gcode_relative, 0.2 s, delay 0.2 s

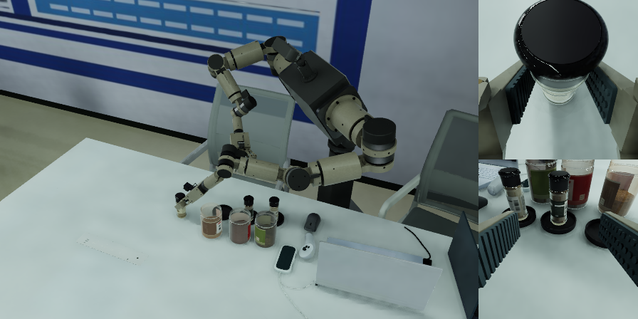R 352 30 127, 22 91 -35, 97 -24 0, 61. L 641 87 66, 44 -51 -74, -76 -65 0, 38. Camera 927 1531 1276, -29 -77 -56, -94 35 0

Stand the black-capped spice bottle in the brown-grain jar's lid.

T1 G91 G1 X0.0 Y0.0 Z0.0 A0.0 B0.0 C0.0 S61.7
T2 G91 G1 X0.0 Y-0.2 Z12.0 A0.0 B0.0 C0.0 S0.0
